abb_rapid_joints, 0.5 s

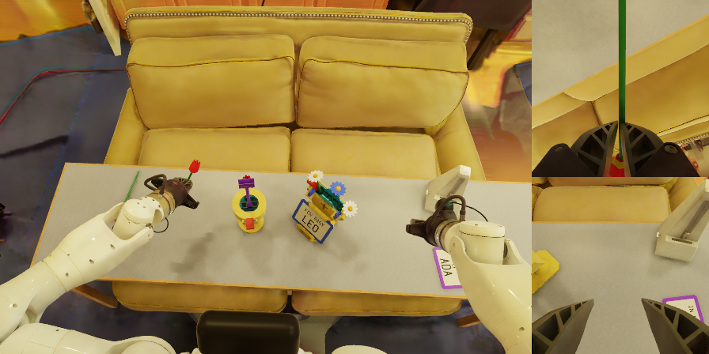R joints -67 37 56 -117 123 40 -6, 386 -434 469, 50 -1 -87, -2 -100 0, 44. L joints -31 -13 47 -118 93 -26 -16, 533 231 416, 73 -21 -65, 44 87 22, 5. Camera 12 -34 1450, 46 2 -89, 4 -100 -1
T_ROB_R: MoveAbsJ [-67.1,36.7,55.5,-117.2,122.9,40.2,-6.2], vmax, fine, tool0;
T_ROB_R: g_MoveTo 43.7;
T_ROB_L: MoveAbsJ [-31.1,-13.3,46.6,-118.1,92.8,-26.3,-15.9], vmax, fine, tool0;
T_ROB_L: g_MoveTo 4.6;

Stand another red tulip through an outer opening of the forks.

T_ROB_R: g_MoveTo 44.4;
T_ROB_L: MoveAbsJ [-21.8,-4.0,56.0,-141.5,117.8,11.0,-36.1], vmax, fine, tool0;
T_ROB_L: g_MoveTo 0.0;
